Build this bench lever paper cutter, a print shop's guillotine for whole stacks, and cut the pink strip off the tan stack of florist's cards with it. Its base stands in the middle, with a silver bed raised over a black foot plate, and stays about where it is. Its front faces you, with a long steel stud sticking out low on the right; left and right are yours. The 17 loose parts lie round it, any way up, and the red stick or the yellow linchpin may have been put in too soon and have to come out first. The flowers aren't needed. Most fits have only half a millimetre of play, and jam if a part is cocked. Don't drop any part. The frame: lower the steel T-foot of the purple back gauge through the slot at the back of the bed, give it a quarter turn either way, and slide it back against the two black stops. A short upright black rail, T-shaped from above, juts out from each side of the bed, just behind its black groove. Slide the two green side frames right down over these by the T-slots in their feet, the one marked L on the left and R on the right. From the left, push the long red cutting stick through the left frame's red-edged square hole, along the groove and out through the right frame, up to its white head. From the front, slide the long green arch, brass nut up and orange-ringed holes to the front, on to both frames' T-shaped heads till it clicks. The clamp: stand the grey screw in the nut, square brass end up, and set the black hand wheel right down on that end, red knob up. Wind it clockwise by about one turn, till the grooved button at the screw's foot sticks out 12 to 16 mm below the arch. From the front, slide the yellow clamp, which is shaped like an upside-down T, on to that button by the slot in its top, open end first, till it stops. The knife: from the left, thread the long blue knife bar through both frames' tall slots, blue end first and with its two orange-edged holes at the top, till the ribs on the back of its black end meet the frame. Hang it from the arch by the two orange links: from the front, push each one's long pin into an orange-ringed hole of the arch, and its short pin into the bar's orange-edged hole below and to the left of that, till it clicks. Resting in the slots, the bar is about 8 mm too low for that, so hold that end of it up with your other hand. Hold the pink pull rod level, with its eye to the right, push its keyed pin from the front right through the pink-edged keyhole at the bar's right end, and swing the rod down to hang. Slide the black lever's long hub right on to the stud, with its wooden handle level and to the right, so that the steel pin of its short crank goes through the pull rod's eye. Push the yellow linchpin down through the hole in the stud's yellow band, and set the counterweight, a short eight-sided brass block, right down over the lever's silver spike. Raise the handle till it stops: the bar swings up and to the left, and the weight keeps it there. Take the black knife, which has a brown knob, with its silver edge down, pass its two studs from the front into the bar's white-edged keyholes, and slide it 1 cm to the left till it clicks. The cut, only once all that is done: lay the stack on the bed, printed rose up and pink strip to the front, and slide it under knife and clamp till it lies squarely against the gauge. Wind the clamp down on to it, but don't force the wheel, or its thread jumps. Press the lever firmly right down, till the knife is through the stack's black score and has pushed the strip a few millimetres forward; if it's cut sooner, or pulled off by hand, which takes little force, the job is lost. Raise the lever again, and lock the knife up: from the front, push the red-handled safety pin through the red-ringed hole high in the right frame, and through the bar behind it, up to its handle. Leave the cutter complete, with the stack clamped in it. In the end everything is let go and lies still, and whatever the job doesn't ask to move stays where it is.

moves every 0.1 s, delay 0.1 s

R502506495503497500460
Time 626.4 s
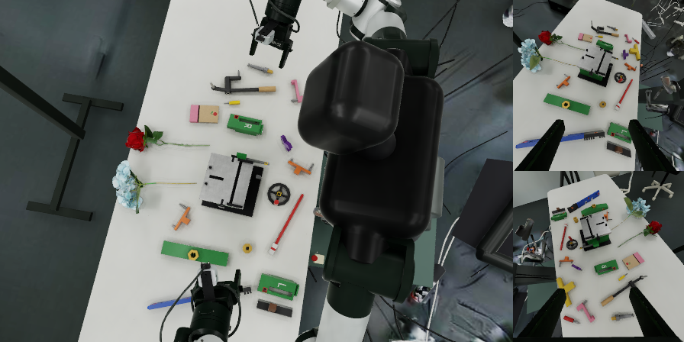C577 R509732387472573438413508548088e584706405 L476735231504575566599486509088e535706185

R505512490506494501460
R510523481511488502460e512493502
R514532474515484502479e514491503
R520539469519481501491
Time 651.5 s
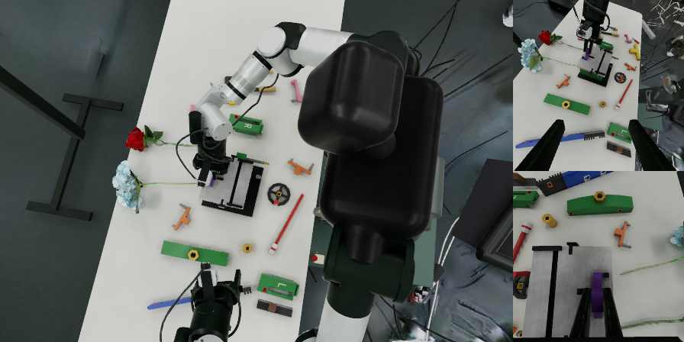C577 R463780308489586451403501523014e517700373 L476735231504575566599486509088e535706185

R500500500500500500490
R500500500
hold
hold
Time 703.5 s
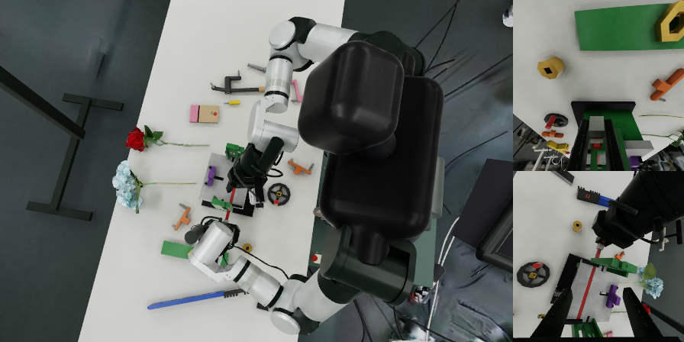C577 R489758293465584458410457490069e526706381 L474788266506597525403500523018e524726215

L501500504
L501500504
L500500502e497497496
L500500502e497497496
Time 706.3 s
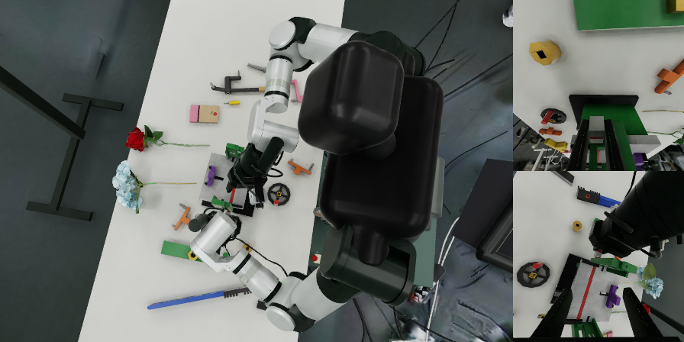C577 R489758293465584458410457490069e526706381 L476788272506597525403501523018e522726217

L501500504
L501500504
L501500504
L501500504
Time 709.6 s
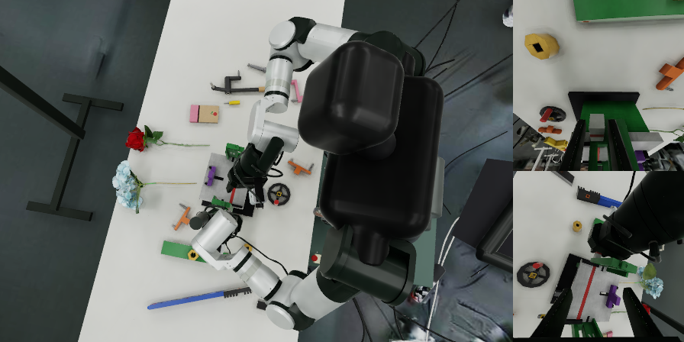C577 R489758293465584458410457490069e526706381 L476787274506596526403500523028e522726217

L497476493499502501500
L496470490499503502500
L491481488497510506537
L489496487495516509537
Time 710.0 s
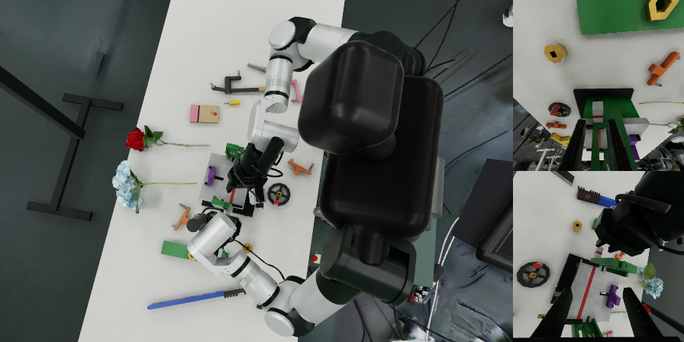C577 R489758293465584458410457490069e526706381 L475778270505597524404499527035e520724213

L488507485493521511524e489486487
L487511484492524512506e490486486
L486513482490526513500
L487514483491526513500
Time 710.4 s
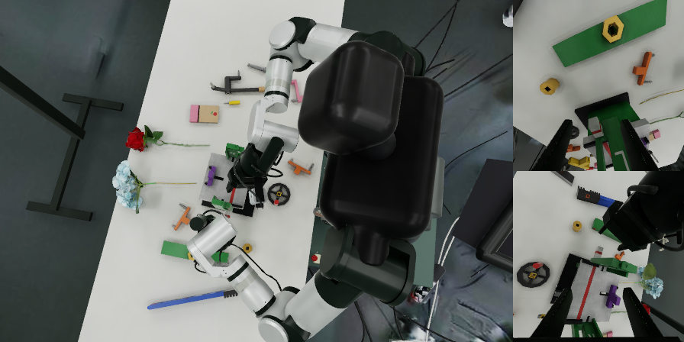C577 R489758293465584458410457490069e526706381 L470781264495599514418488557065e517719208

L486513482491525513500
L487514481491525512500
L488515481491525512500
L488515481491525512500
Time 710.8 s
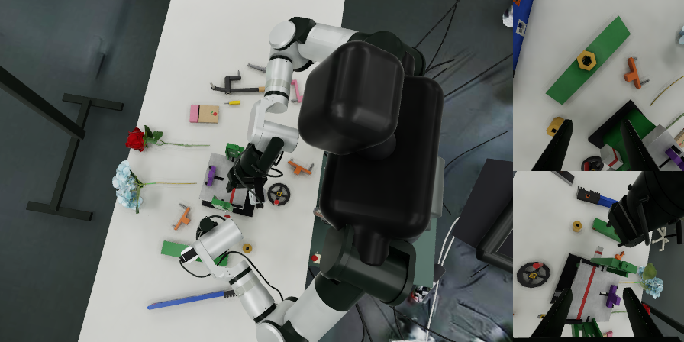C577 R489758293465584458410457490069e526706381 L463786257479598507449483584065e517716204

L489514481491525512500
L489514481491525512500e509497490
L489515481491525512500e510498490
L489515482492523512500
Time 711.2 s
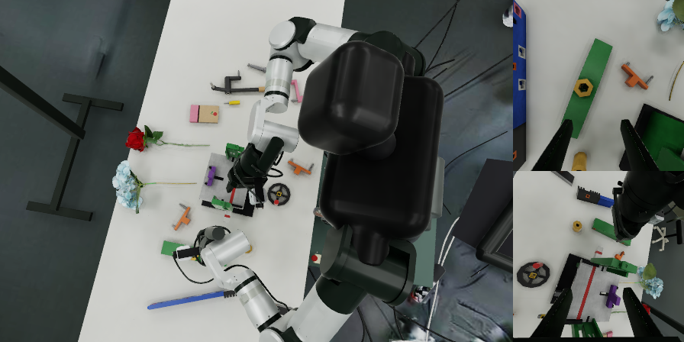C577 R489758293465584458410457490069e526706381 L457791249463593505487489598065e519713199

L491512484493520510500
L494510487494516507500
L496507491495511505500
L498506494497507503500
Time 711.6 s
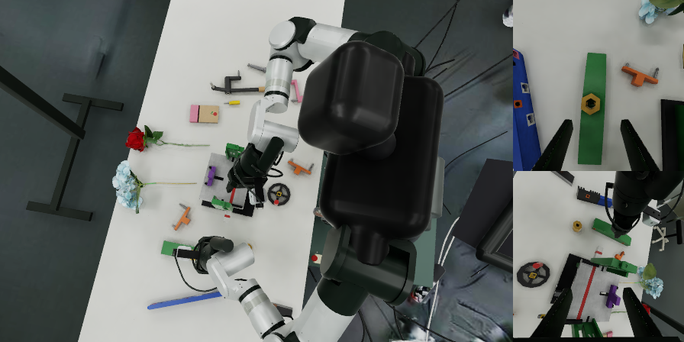C577 R489758293465584458410457490069e526706381 L453795244452587509514498599065e521711196

L500504497499504501500
L500502498
hold
hold
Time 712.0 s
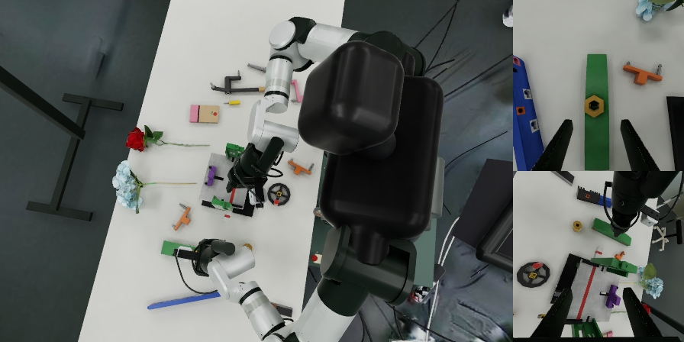C577 R489758293465584458410457490069e526706381 L452796242451587509519500598065e521711196

hold
L495509501
L489517502
L487522504
L486524505
L490519504
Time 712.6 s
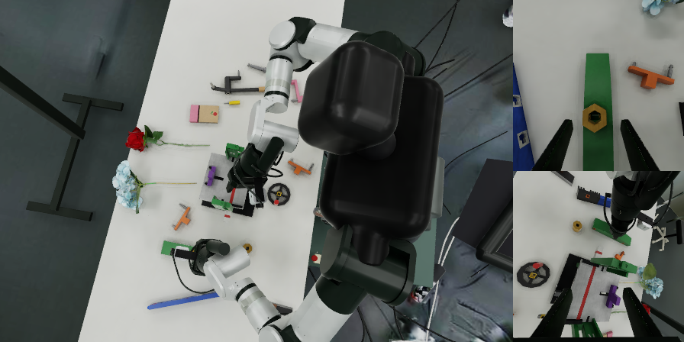C577 R489758293465584458410457490069e526706381 L448803243451587509519500598065e519714200

L493512503
L497506502
L499502502
L500500502500500500460
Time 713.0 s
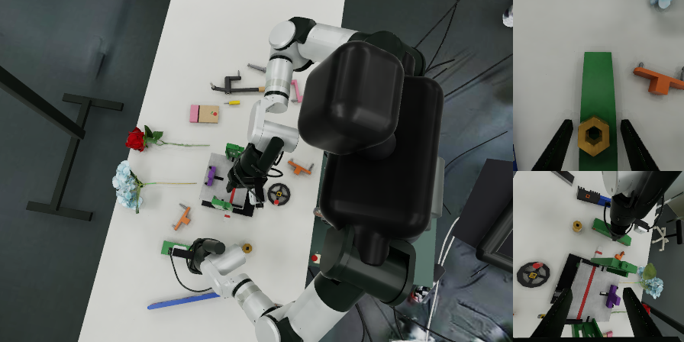C577 R489758293465584458410457490069e526706381 L446807243451587509519500598065e517716204

L500500502500500500460
L500500502500500500460
L500500502500500500460
L500500502500500500460
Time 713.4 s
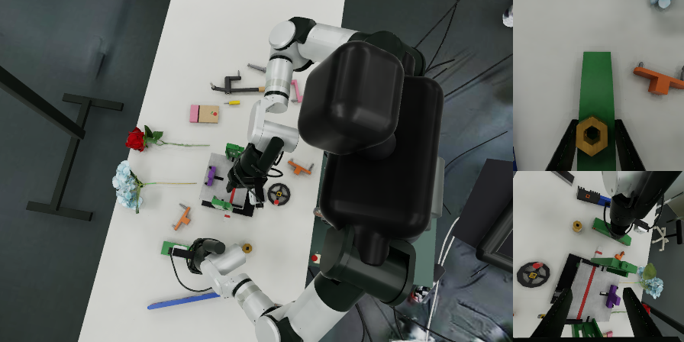C577 R489758293465584458410457490069e526706381 L446807243451587509519501598046e517716204

L500500502500500500460
L500492502
L501485502
L501474500
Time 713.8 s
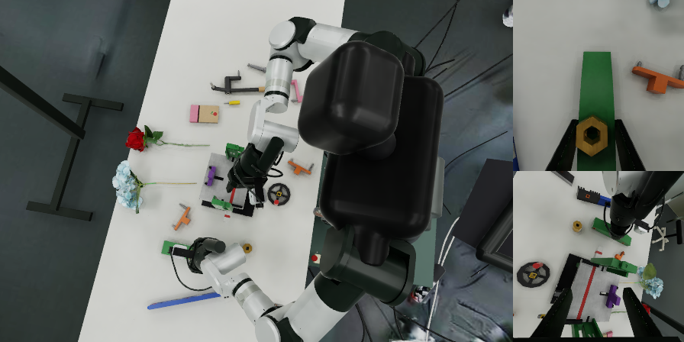C577 R489758293465584458410457490069e526706381 L446806244452587509519501598046e517716203

L502468498
L501473499e507492487
L501481500e507497492
L501491500
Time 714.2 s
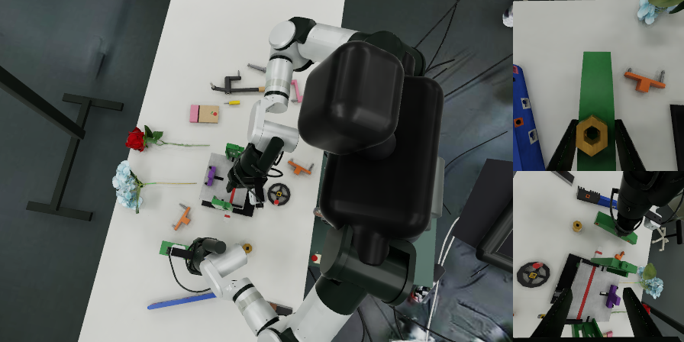C577 R489758293465584458410457490069e526706381 L448796243452587509519501598046e518712198

L499495501
L498498500
L498498500
L498498500
L498498500
L498498500
L498498500
L498498500
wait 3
R499499504499503497500
R498498509497506494500
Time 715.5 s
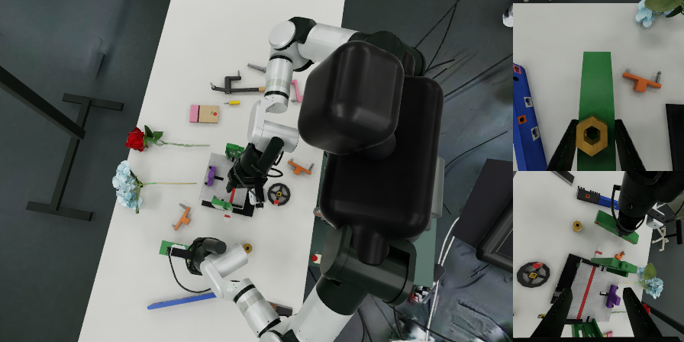C577 R489758293466584458410458490069e526705382 L448794244451587509519501598046e519712197

R495495519493513488500
R494493526491518484500
R492492531490521482500
R492492532489521481500
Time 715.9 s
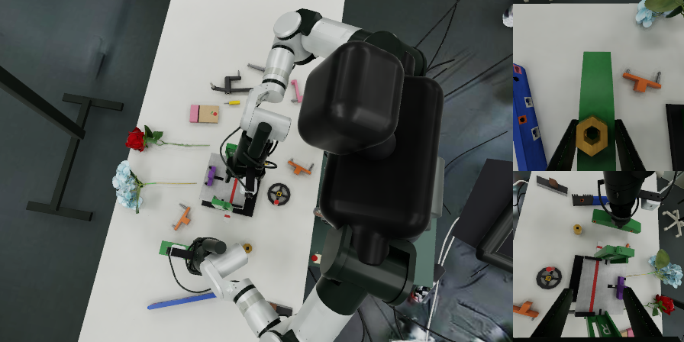C577 R488756300474585455404476512069e529704387 L448794243451587509519501598046e519712197

R491491533489522481500
R491491533489522481500
R492491532489522480500e518498517
R492492533489523480500e518499515
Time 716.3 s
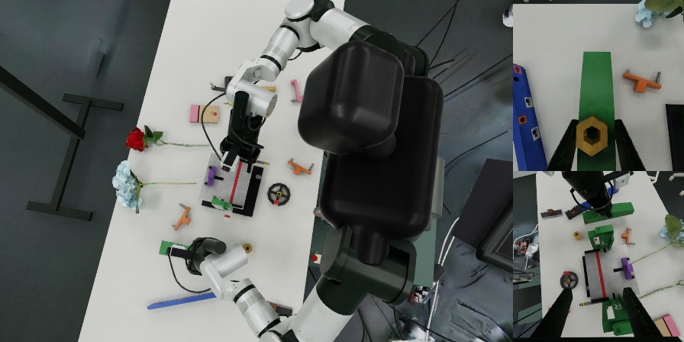C577 R486752312483583447410509542069e535701396 L448794244451587509519501598046e519712197

R493492532489522480500
R492492533489522480500
R492492533490522480500
R493492533490522480500
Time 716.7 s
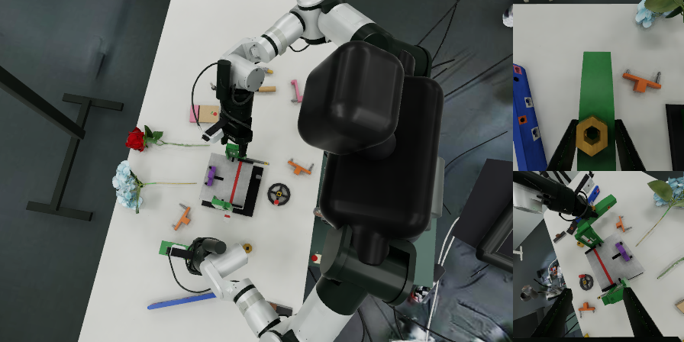C577 R483748324489577437434542562069e541699401 L448794244451587509519501598046e519712197

R493492533489522480500
R493492533489522480500
R494492532490522481500
R494492531490521481500
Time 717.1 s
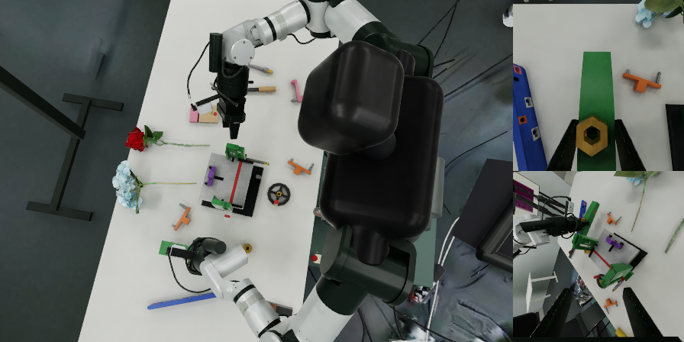C577 R481745336490569428471567568069e546698405 L448794244451587509519501598046e519712197

R495494528491518484500e509501504
R495495524493515486500
R497496516495510490500
R497497511497507494500
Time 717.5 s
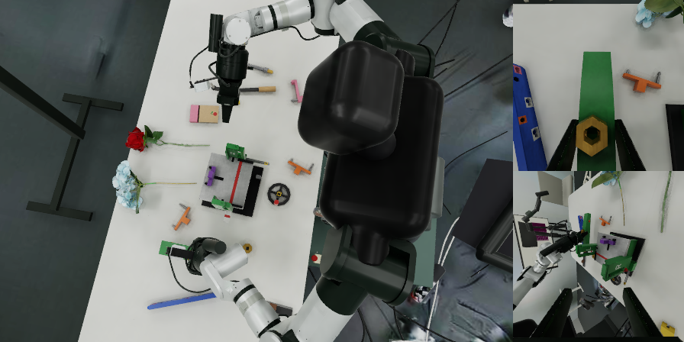C577 R479742346487562423503578562069e550698406 L448794244451587509519501598046e519712197

R499498506498503497500
R500500503
hold
hold
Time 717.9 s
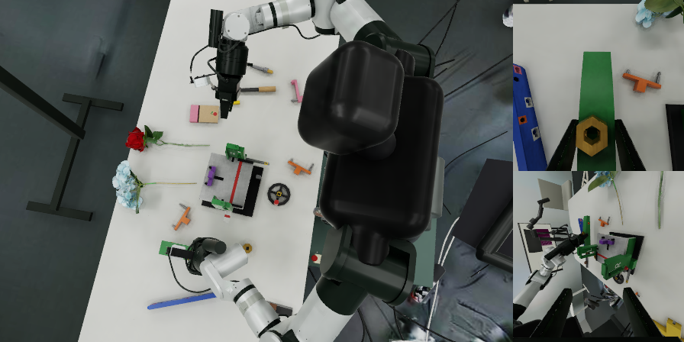C577 R479742348486561422509579560069e550697407 L448794244451587509519501598046e519712197

hold
L500491500
L500482500
L500465500
L501452499
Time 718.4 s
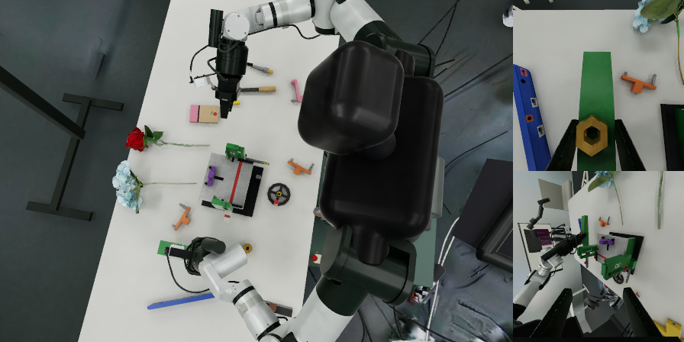C577 R479742348486561422509579560069e550697407 L448789244451587509519501598046e518709195

L499441500
L500438500e498475484
L498435501e497475487
L499436500
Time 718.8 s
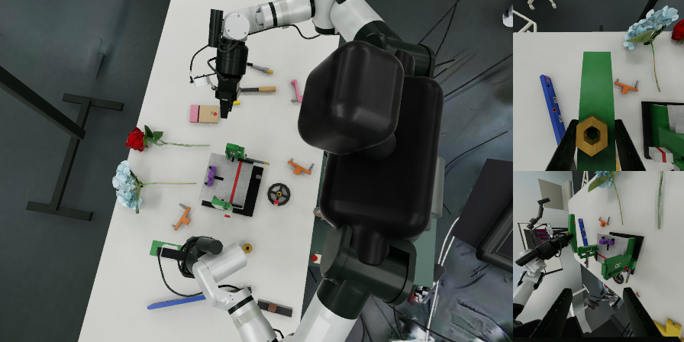C577 R479742348486561422509579560069e550697407 L448765243452587509519501598046e516698188

L499438500
L498438501
L498448500
L497457500e496483498
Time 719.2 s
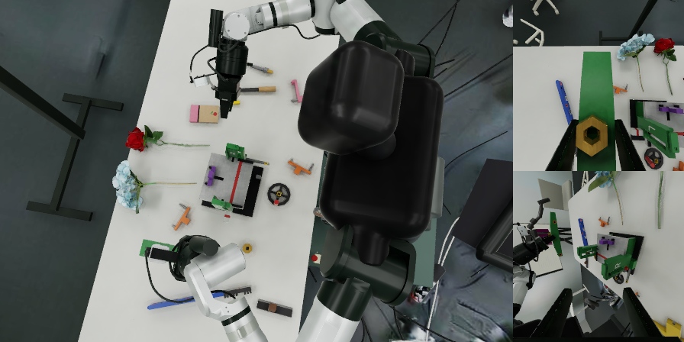C577 R479742348486561422509579560069e550697407 L448740243452587509519500598046e513686185

L499471500e498492499
L498480501
L499491500
L499497499
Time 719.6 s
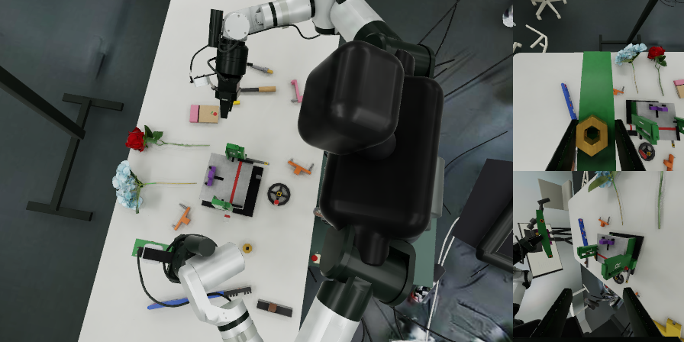C577 R479742348486561422509579560069e550697407 L448730244451587509519500598046e512681184

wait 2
L501502501e500502500
L503504505500504499490e499504501
L506508510499508497490e498507503
L510511516499512496490e497511505
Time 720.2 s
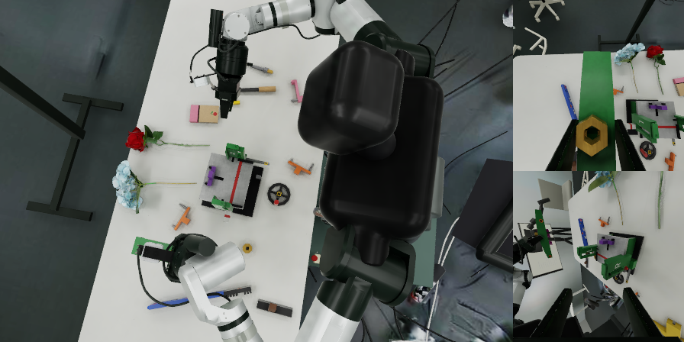C577 R479742348486561422509579560069e550697407 L448730245452587510523501597046e512681184

L513512520498516496490e496514507
L516514525498519495490e495516508
L519514529499523495490e494517510
L521514532500525495490e494519512
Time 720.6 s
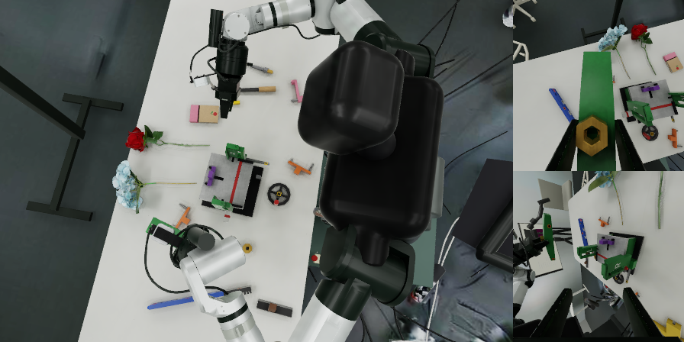C577 R479742348486561422509579560069e550697407 L454734253461590519548502588046e510687187

L523514535500527495490e493520514
L526512538501529496490e492520516
L527510538502530497490e493519517
L529508538502531498490e493518518
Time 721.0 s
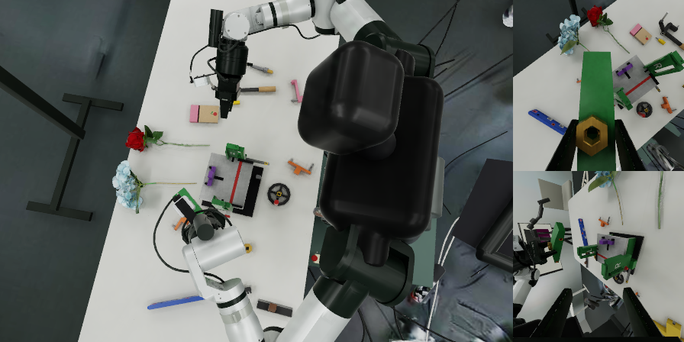C577 R479742348486561422509579560069e550697407 L464739267477592532579499561046e508694193

L529506538503531499490e492518519
L530504537504530500490e493517519
L529502534504529500490e494515519
L528501531505527500490e494513518
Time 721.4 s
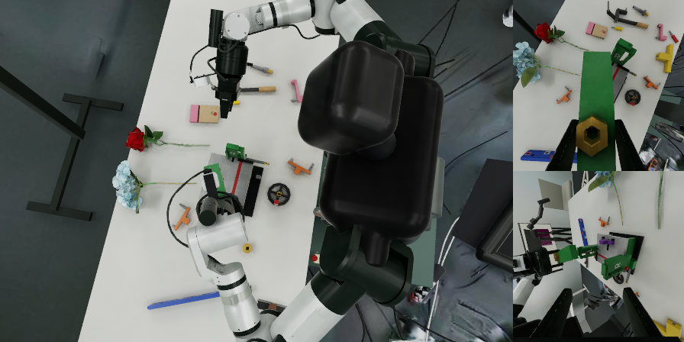C577 R479742348486561422509579560069e550697407 L475741282494591542598498520046e505701200

L526500528505524501490e495511516
L523499523505521501490e496510515
L520498519504518501490e497508513
L515499514503513500490e497506510
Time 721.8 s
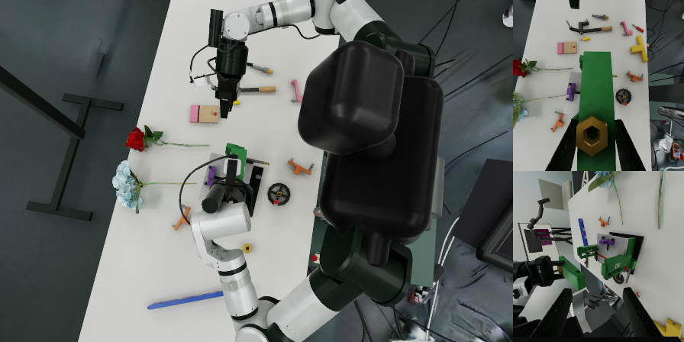C577 R479742348486561422509579560069e550697407 L485741292507588548599500486046e503705206

L510500509502507500490e498503506
L504500504e500502503
L502500502
hold
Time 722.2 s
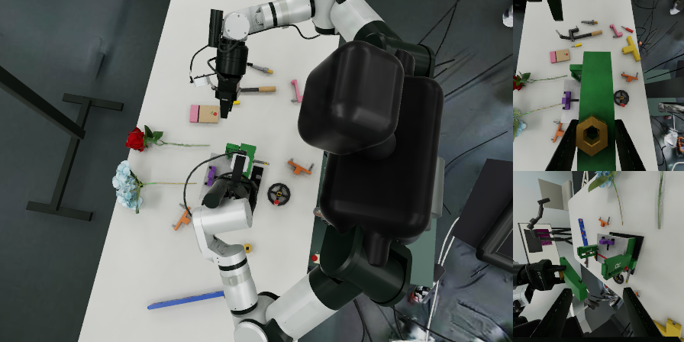C577 R479742348486561422509579560069e550697407 L488741295511587549597500477046e503707208

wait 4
L502508505
L503516509
L505525514
L505530517
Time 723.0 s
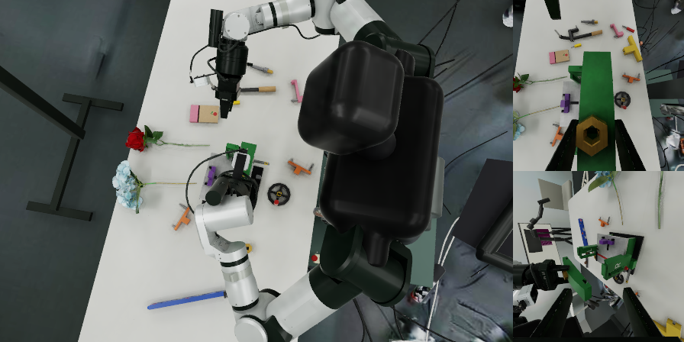C577 R479742348486561422509579560069e550697407 L488745298510587549597501477046e503709210

L506525513
L505517509
L502509505
L502503502
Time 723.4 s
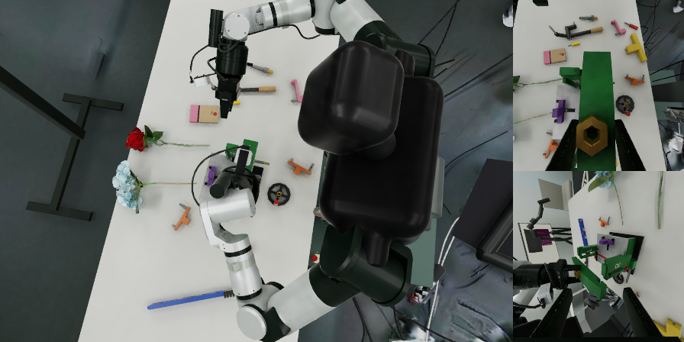C577 R479742348486561422509579560069e550697407 L490753302511587549597501477046e505713214

hold
hold
L498504500
L496508500
L497506499
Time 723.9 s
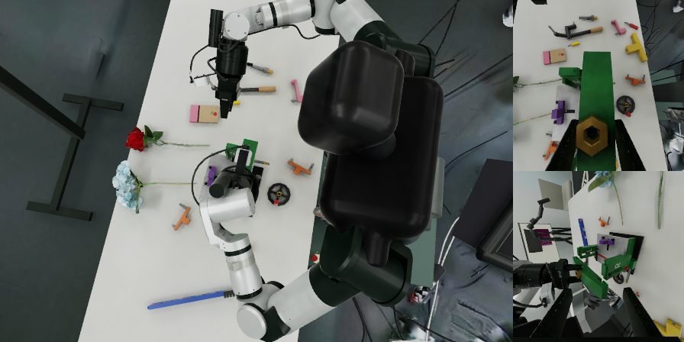C577 R479742348486561422509579560069e550697407 L489754302511587549597501477046e505713214

L500502500
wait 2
L500501500
L499502501
L499502501
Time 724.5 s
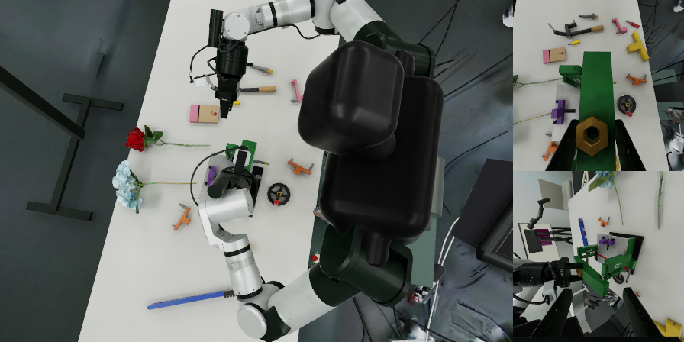C577 R479742348486561422509579560069e550697407 L488755302511587549597501477046e505714214

L499502501
L498501501
L497501501
L497500501
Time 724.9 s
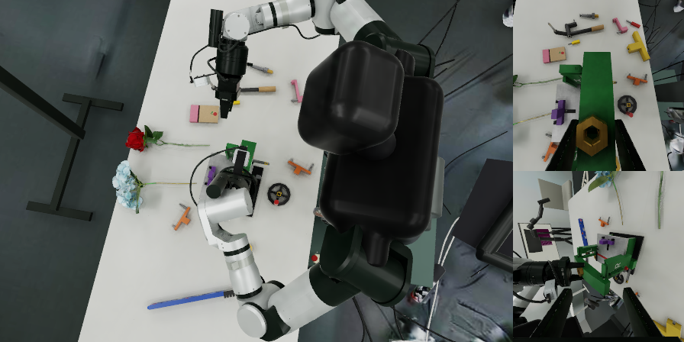C577 R479742348486561422509579560069e550697407 L488756303511587549597500477046e505714214

L497500501
L497500501
L497500501
L497500500
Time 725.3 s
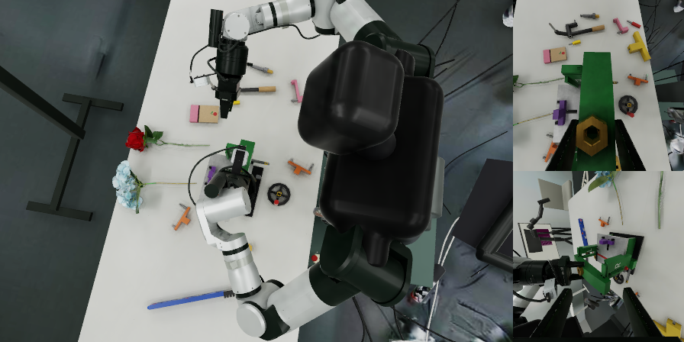C577 R479742348486561422509579560069e550697407 L487756303511587549597500477046e505714215

L497500500
L496500501
L496500501
L496500500
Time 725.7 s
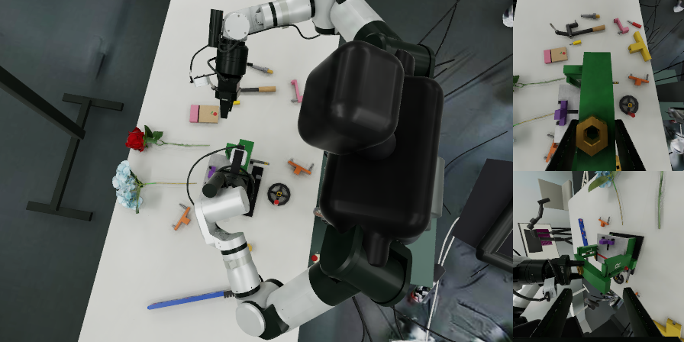C577 R479741348486561422509579560069e550697407 L486756303511586549597500477046e504714215

L497500500
L496500500
L496500501
L496500501
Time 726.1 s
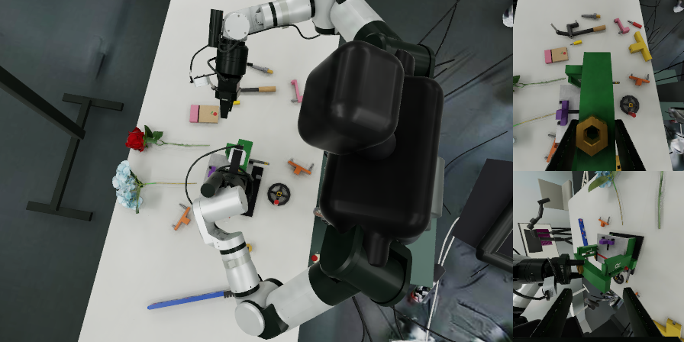C577 R479741348486561422509579560069e550697407 L485756303511586549597500477046e504713216

L496500501
L497500500
L497500500
L496500500
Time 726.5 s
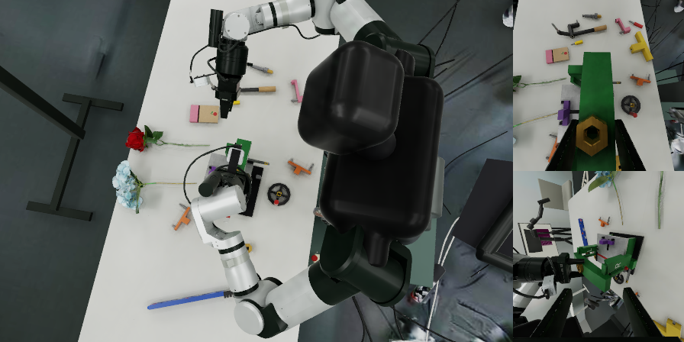C577 R479741348486561422509579560069e550697407 L484756304511586549597500477046e503713216

L496500500
L496500501
L497500501
L497500500
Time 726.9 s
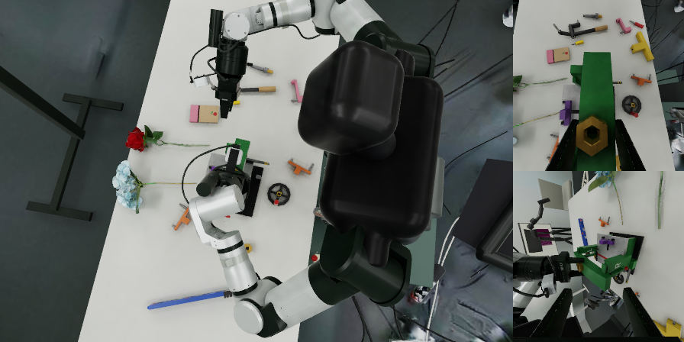C577 R479741348486561422509579560069e550697407 L483756304511586549597500477046e503713217

L496500500
L496500501
L496500501
L497500500
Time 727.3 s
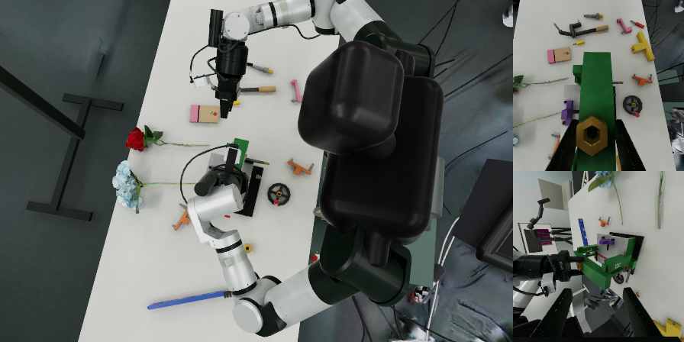C577 R479741348486561422509579560069e550697407 L482756304511586549597500477046e502713217

L497500500
L496500501
L496500501
L496500500
